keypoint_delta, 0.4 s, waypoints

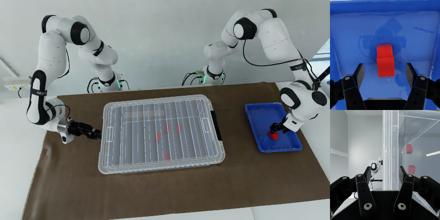R -333 865 398, 97 0 -25, 0 100 0, 58. L 665 977 467, 0 100 0, -100 0 -3, 68. Camera 1036, 0 84 54, 100 0 0

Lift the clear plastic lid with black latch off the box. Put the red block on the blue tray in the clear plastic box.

R513499502500504499501495499 L497536501496500497504500501
